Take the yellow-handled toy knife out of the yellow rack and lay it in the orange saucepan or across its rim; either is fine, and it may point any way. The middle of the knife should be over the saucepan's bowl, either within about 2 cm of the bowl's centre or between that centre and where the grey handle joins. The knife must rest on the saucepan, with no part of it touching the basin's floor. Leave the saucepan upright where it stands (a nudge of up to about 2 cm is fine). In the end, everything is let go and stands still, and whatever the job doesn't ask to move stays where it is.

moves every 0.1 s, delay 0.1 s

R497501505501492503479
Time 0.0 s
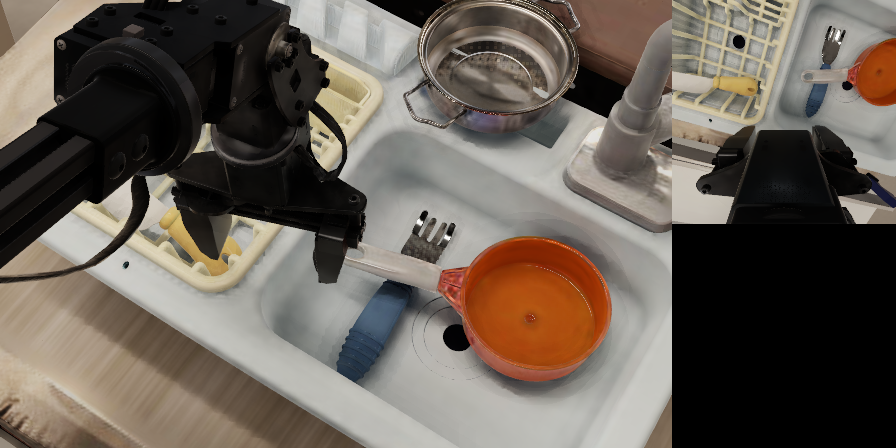C558 R493622321503600498403503523056

R493504509500486508479
R491505510500484509489
R491507509499483508500
R491507508499484508500
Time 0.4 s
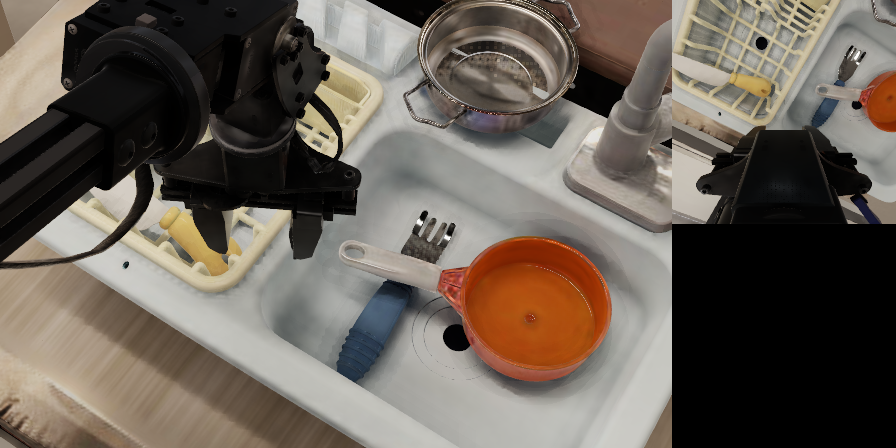C558 R490623325496600500400496498036

R491507508499484509500
R492506509499484509500
R492507508498484509500
R491507507498483509500
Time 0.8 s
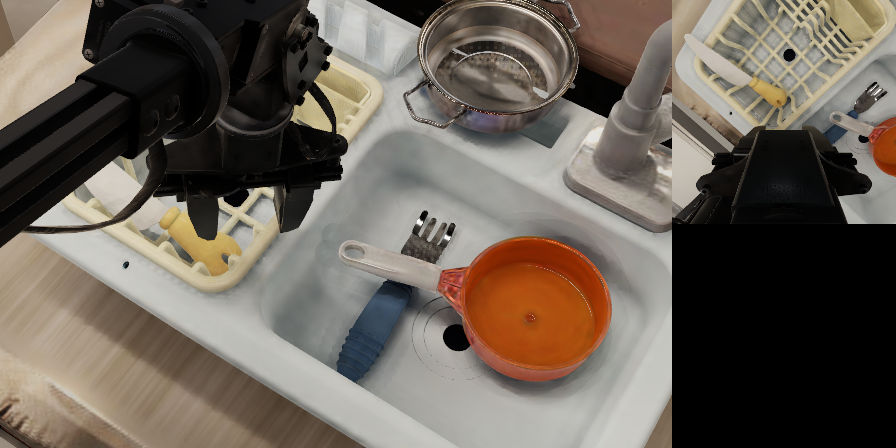C558 R487625329487599501405488472036

R491507507499483509500
R491508507498484509500
R491507507498484509500
R491508507499483509500
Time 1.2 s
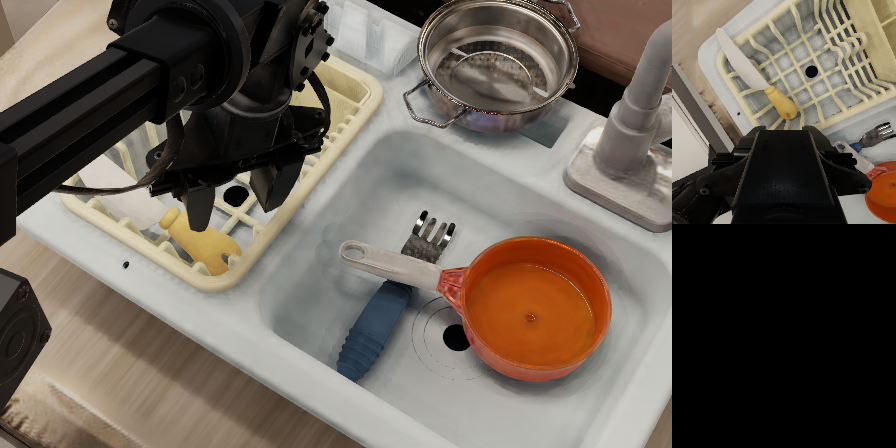C558 R484627333478598497417480448036

R491508507499483509500
R491508507498484509500
R491509507498484509500
R494507503498490506500
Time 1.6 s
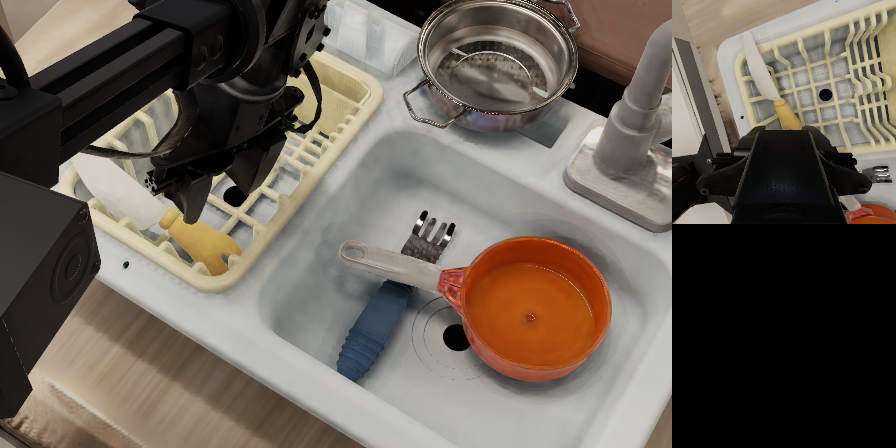C558 R480629336471595492435474429036

R495506502498492505500
R495506502498489506500
R494507503498490507500
R494508502498490507500
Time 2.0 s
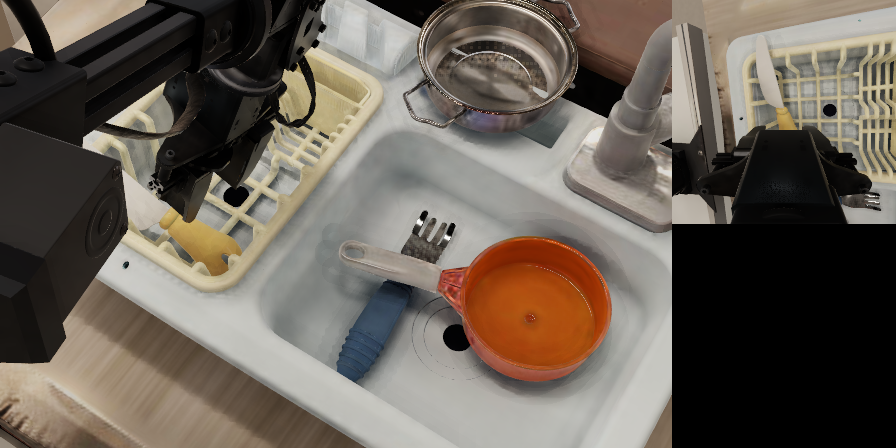C558 R479631337468594488447471420036

R495509501498490506500
R495509501498490506500
R496506501498493505500
R497504499497498504500
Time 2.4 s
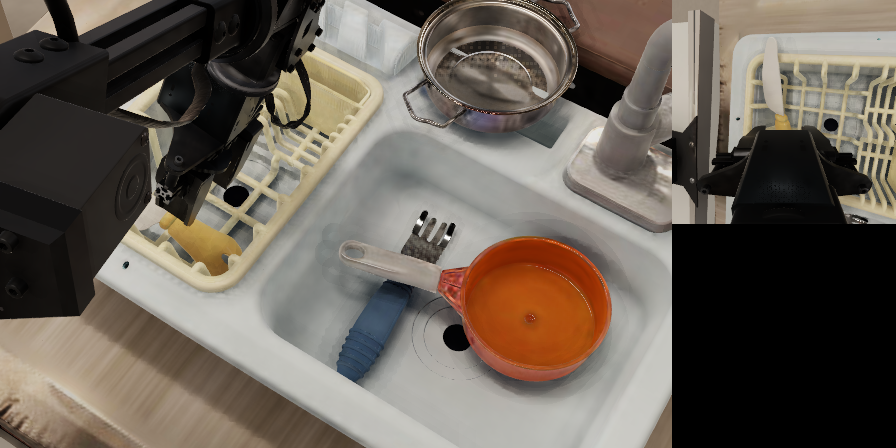C558 R477633338465592483460469414036

R498502499498500503500
R498501499498500502500
R499502499497500502500
R499502499498500502500
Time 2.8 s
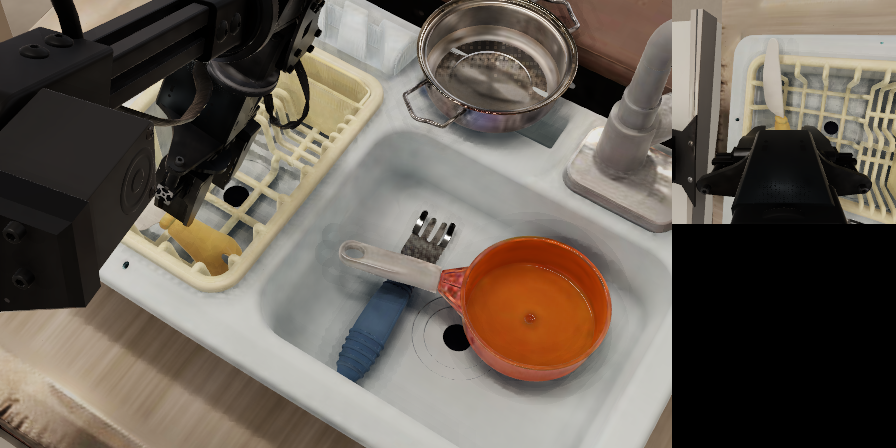C558 R477634338464592482461468414036

hold
hold
hold
hold
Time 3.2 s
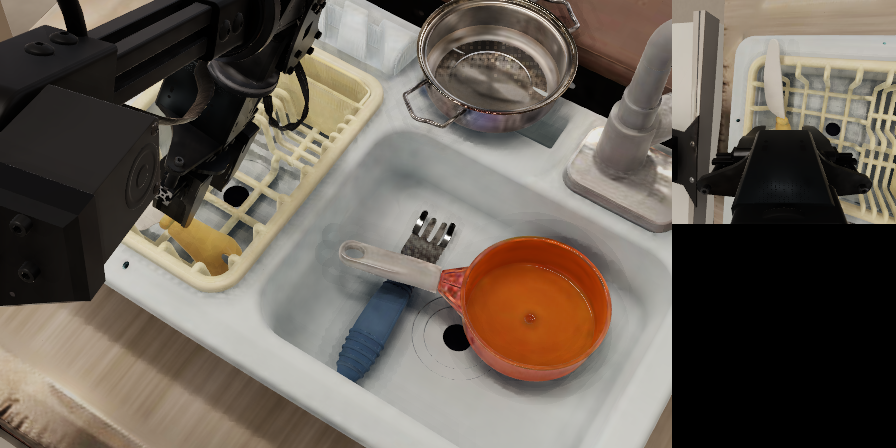C558 R477634338464591482461467414036

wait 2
R497507499
R495514498499501500500
R494517499
R494517499
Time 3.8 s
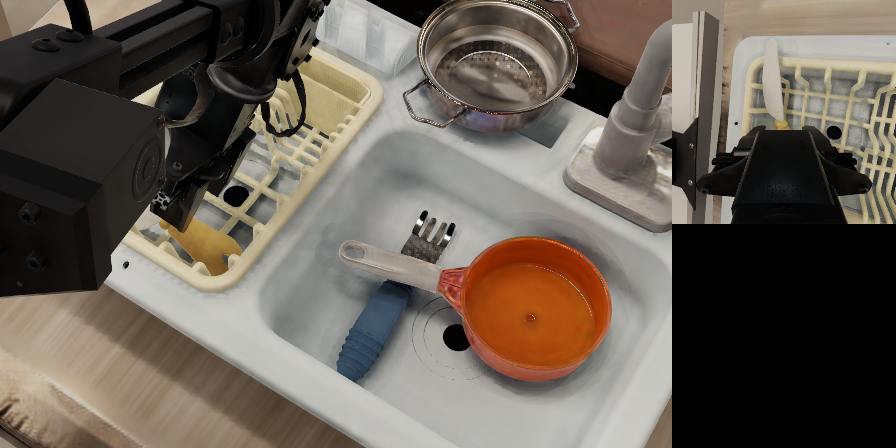C558 R475637338463591481461466414036

R496511499
R497509499
R497509499
R497509499
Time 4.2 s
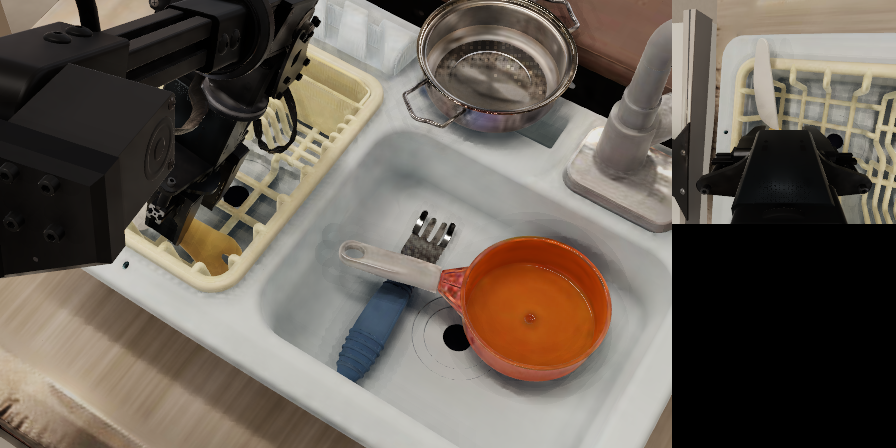C558 R474641338462591481461466414036

R497507499
R497509499
R497512499
R497509499500500500464
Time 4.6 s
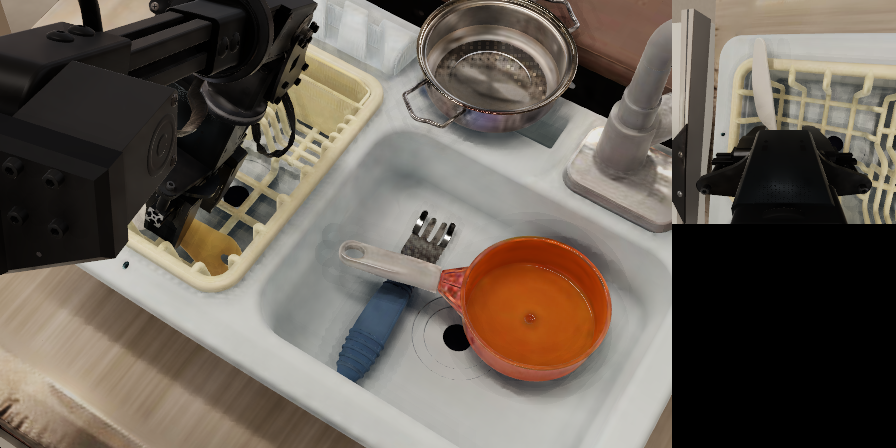C558 R474641338462591481462466414036

R497507498499500500464
R498508499499501498478
R499509500499502498485
R499509500499502498485
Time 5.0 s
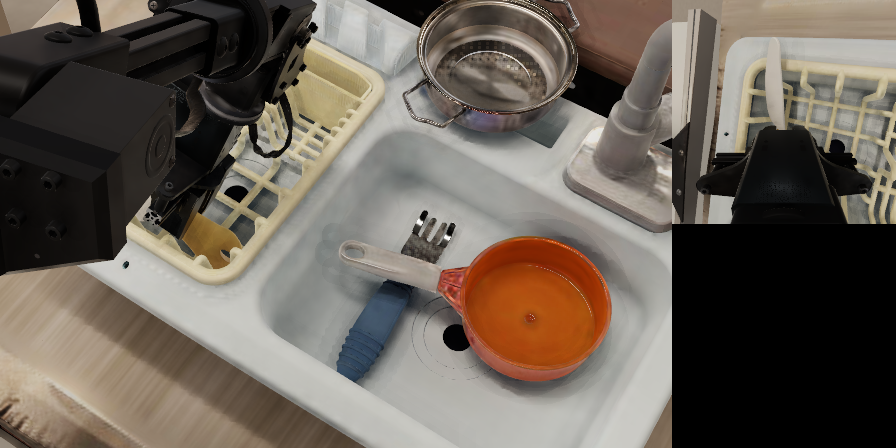C558 R473640338461590481465466413017

R499509499499502498485
R499509500
R499509500
R499509499
R499509500
R501499503500502497490
R503489507500502496490
R506493510499502497490
R507499511
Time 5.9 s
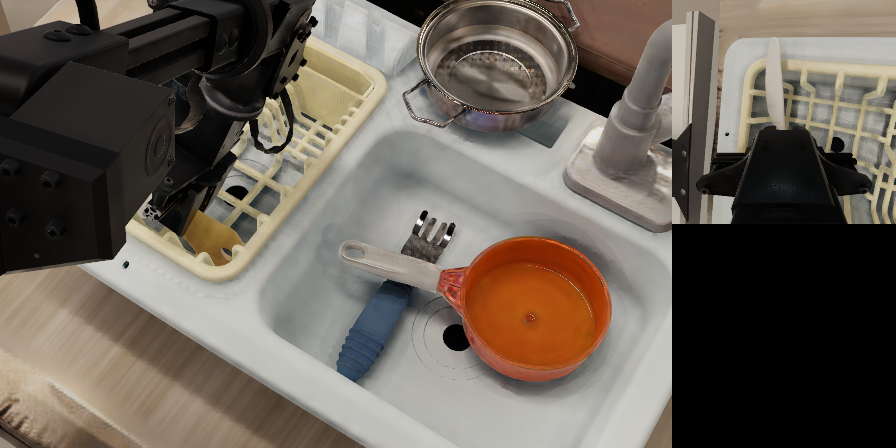C558 R474639340462591482462467414017

R506502508500502499490
R507504506
R508506507501501499490
R506505507
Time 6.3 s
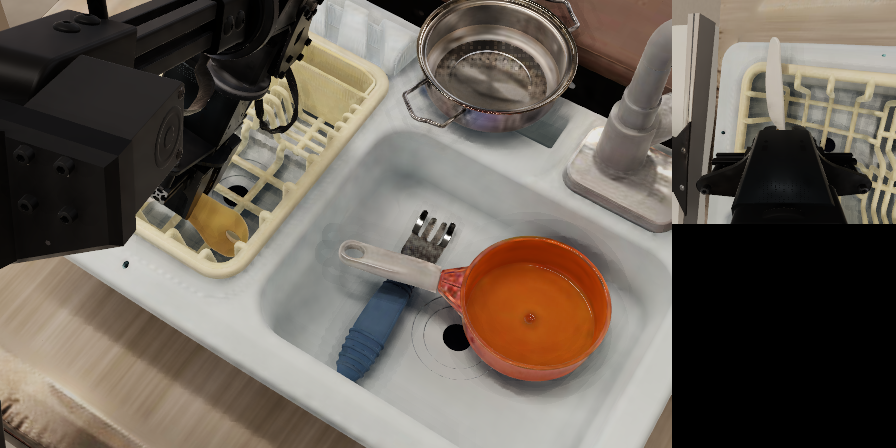C558 R474639341461590479466464413017

R505505505501503498527
R504504502500502498527
R504501501500501498520
R503501501
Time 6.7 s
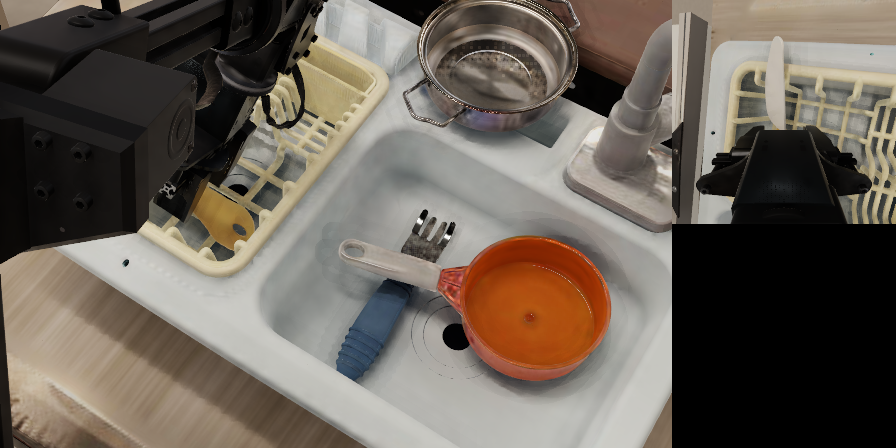C558 R475640342462590480464465414041

R503500501
R502500500
R502501500
R502498502508502498500
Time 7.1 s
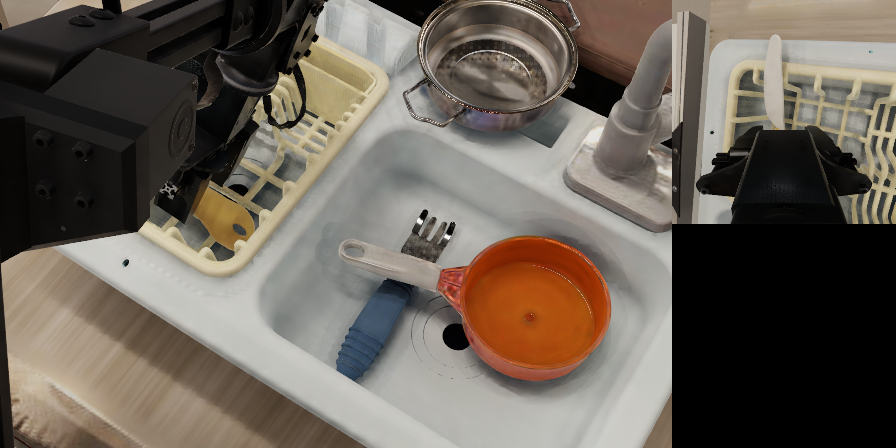C558 R476640343463590480463465414041

R501496504515504496500
R501496501516504496500
R501494502517503496500
R501496500516502495500
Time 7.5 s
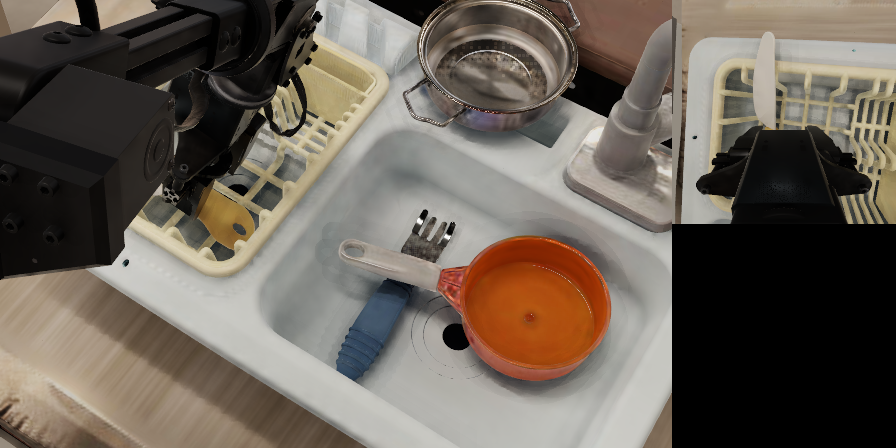C558 R477640345470595504456490411041

R501497499516503495500
R500498498509502497500
R499499498
R499499498
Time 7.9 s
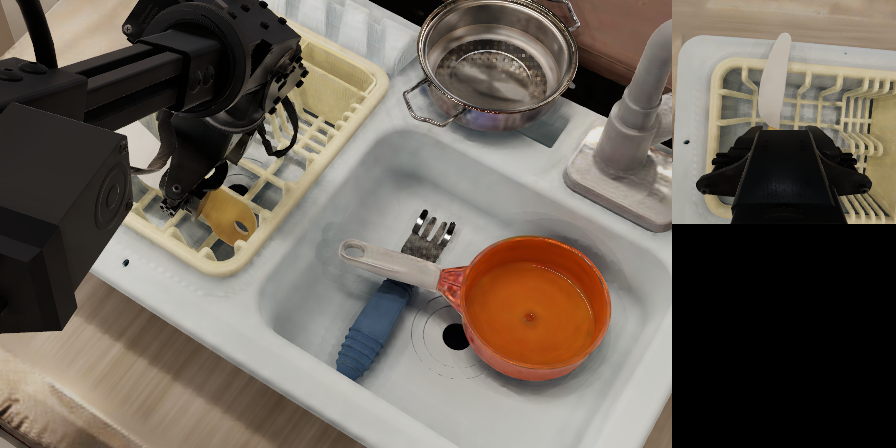C558 R478639345474595515454501411042

R499499498
R499499498
R499499498
hold
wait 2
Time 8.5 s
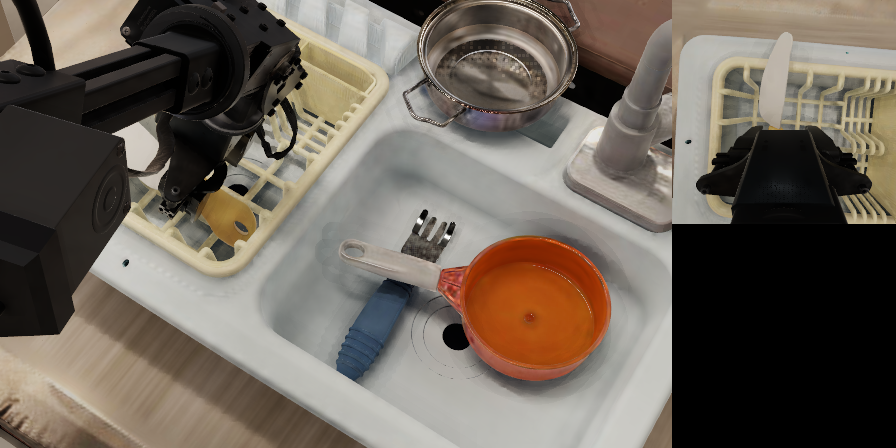C558 R478639345474595515454502411042

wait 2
R498503499499500500500
R496506497498500500500
R496508497497500500500
R495508497496500500500
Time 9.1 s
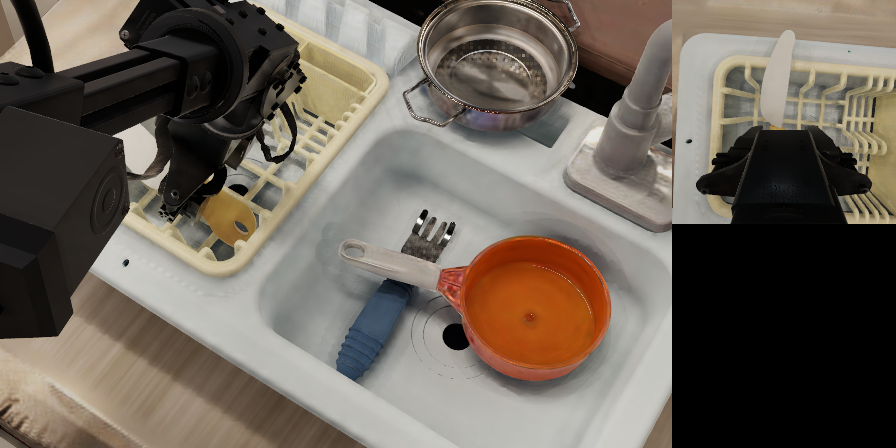C558 R478640345475596515453502411042

R496507498496500500500
R496507500496501500500
R496508502496501500500
R497505502497500500460
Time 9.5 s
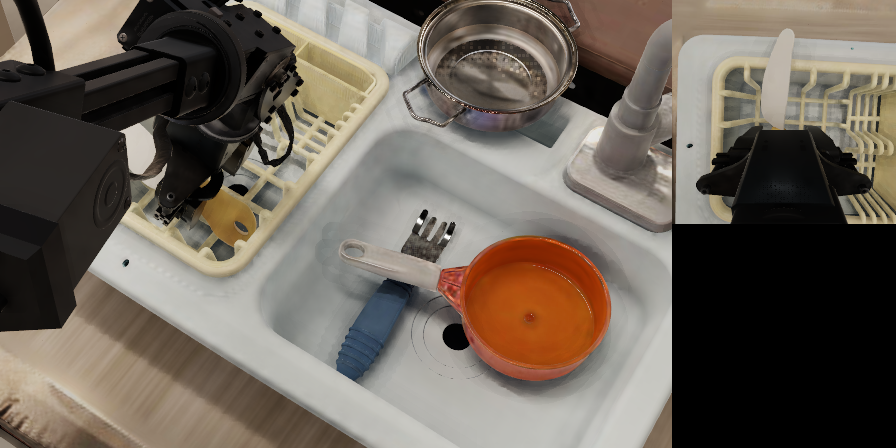C558 R477642344474596512451498413034

R497503501498499500460
R498502501499499500474
R498501502500499500481
R498501502499499500481
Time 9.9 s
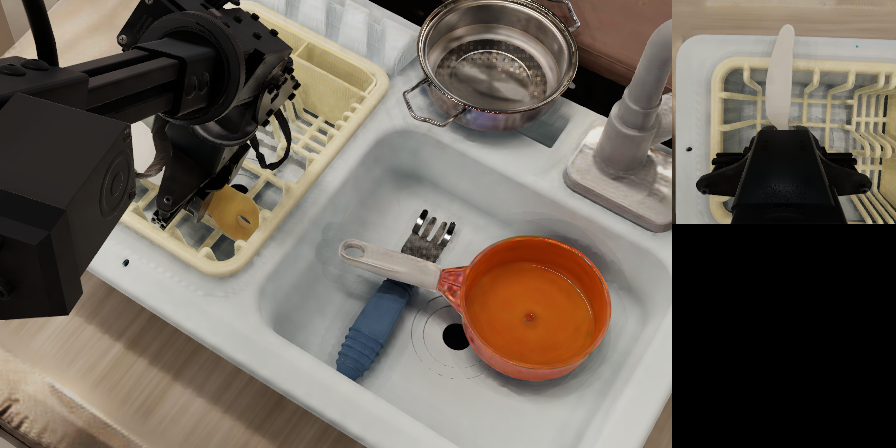C558 R477642344474596512451498413020

R498501502499499500481
hold
R499502501
hold
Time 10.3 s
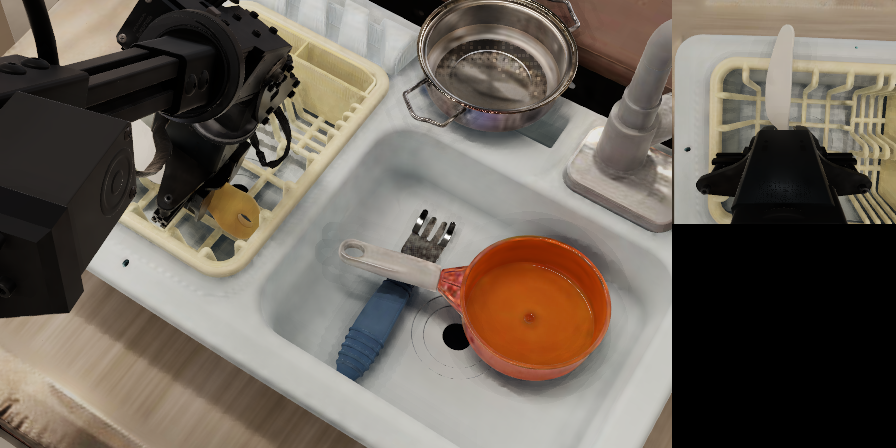C558 R477642344475596512451498413020

hold
hold
hold
R499494500
R498488501501500500490
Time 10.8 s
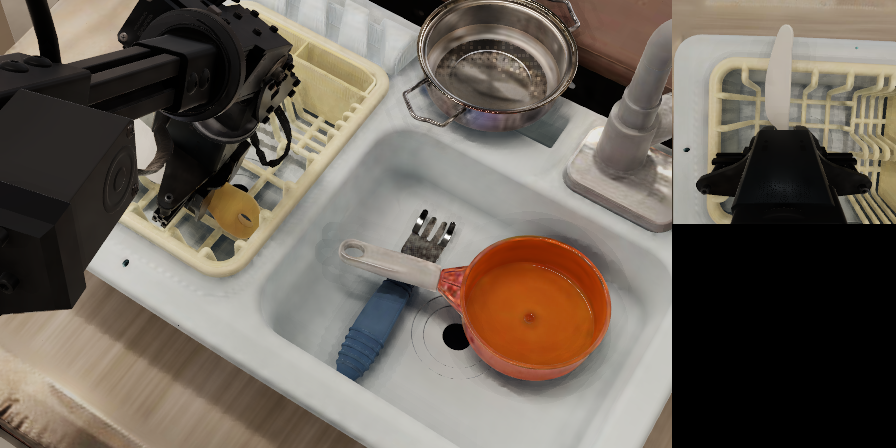C558 R477642344475596511452497412020

R499480502
R500472501
R508462500503500498490
R515457498503499498490
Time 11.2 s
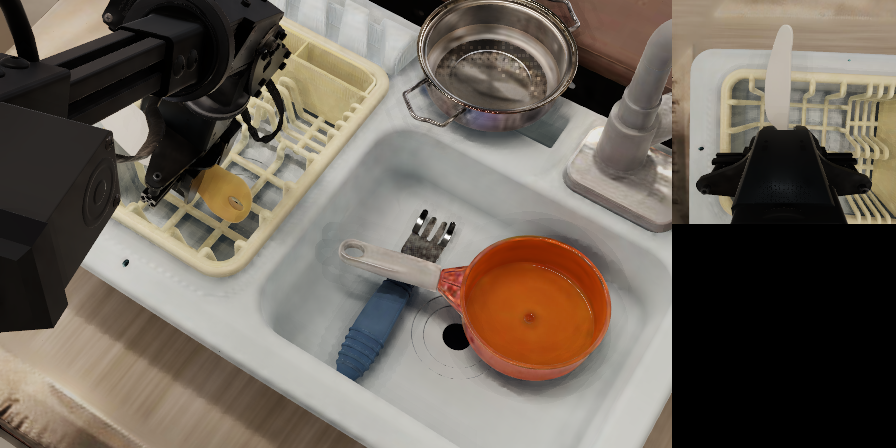C558 R476634345475596510453496412020

R525467493503498497490
R535479489504498496490
R533488488503498497490
R533493488502499498490
